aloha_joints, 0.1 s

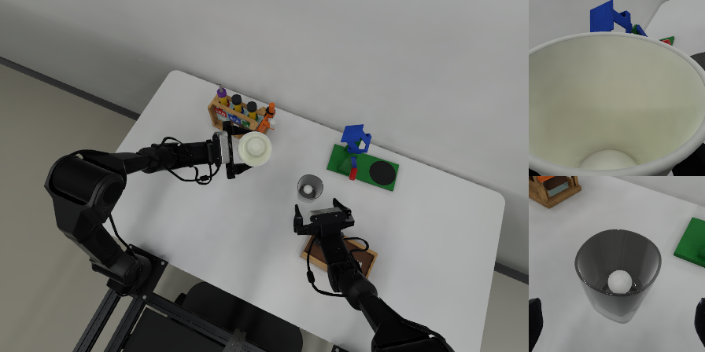R joints 35 105 -35 1 -34 -1, 345 -67 92, 70 48 -52, 56 -83 0, 100. L joints 1 107 -45 65 -61 2, 402 143 166, 59 -78 -22, -76 -43 -49, 73. Camera 109 -19 869, 31 14 -94, 42 -91 0
[0.017, 1.866, -0.784, 1.135, -1.073, 0.030, 0.73, 0.606, 1.832, -0.603, 0.019, -0.594, -0.023, 1.00]

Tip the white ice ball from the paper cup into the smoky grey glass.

[0.100, 1.882, -0.741, 1.084, -1.095, -0.006, 0.71, 0.606, 1.832, -0.603, 0.019, -0.594, -0.023, 1.00]
